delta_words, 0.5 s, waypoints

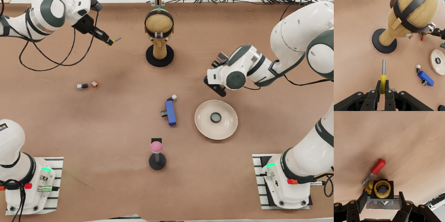R 287 1022 698, 7 76 65, -80 -35 49, 67. L -243 859 726, 57 82 1, 64 -44 -63, 13. Camera 1072, 1 91 42, 100 -1 0

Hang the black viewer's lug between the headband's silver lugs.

R down 4 away 2 tipaway 0 close 1 L right 0 close 12
